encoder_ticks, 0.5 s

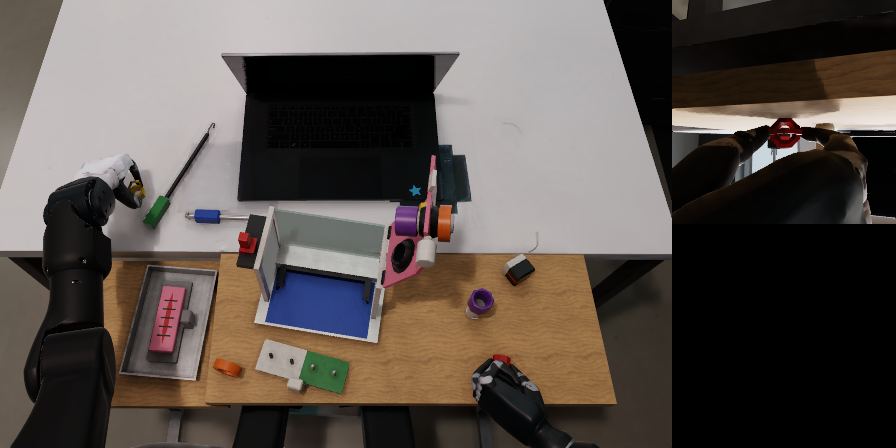R joints -19 -60 64 -14 -127 13 2, 366 -254 14, 85 -14 -50, 17 99 0, 24, tips 10 93 162, 10 140 177, -5 101 117, -19 108 113, -38 117 110. L joints -55 25 15 56 73 1 -37, 612 375 30, 5 -26 -96, 97 24 -2, 24, tips 11 104 158, 11 154 161, 26 112 111, 34 109 111, 57 108 108. Camera 133 -19 880, 47 4 -88, 9 -100 0
1835,1370,2775,1889,608,2195,2074,24,10,93,162,10,140,177,-5,101,117,-19,108,113,-38,117,110,1424,2332,2224,2684,2881,2056,1623,24,11,104,158,11,154,161,26,112,111,34,109,111,57,108,108

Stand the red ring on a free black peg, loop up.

1835,1361,2758,1865,615,2174,2082,0,10,93,162,10,140,177,-5,101,117,-19,108,113,-38,117,110,1424,2332,2224,2684,2881,2056,1623,0,10,103,158,11,154,161,26,112,111,34,109,111,57,108,108
